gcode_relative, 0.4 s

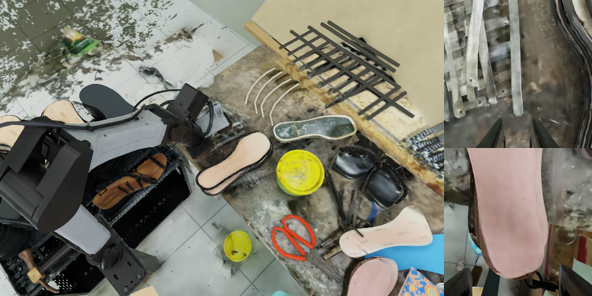R 230 -278 51, 23 0 -97, 15 -99 3, 63. L 373 269 52, 43 -13 -89, -27 -96 1, 21. Camera 152 -4 766, 30 30 -91, 70 -72 -1

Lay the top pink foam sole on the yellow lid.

T1 G91 G1 X2.1 Y1.1 Z-11.8 A-0.5 B-0.2 C0.3 S61.9
T2 G91 G1 X0.0 Y0.0 Z0.0 A0.0 B0.0 C0.0 S20.9
